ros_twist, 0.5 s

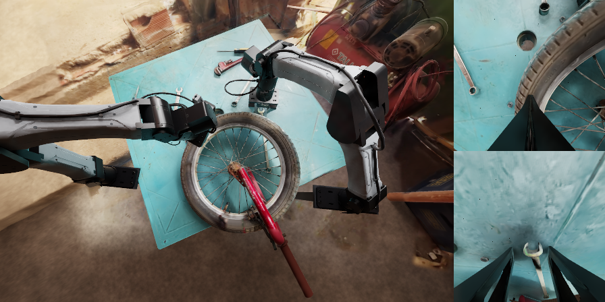R 317 -119 14, -12 -1 -99, -3 -100 1, 53. L 181 92 85, 33 -11 -94, -41 -91 -3, 0. Camera -11 -45 632, 23 7 -97, 10 -99 -5

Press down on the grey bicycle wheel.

right_twist: {linear: {x: 0.003, y: -0.004, z: 0.003}, angular: {x: 0.00, y: 0.00, z: -0.01}}
right_gripper: {position: 0.000}
left_twist: {linear: {x: 0.000, y: 0.000, z: 0.000}, angular: {x: 0.00, y: 0.00, z: 0.00}}
left_gripper: {position: 0.000}
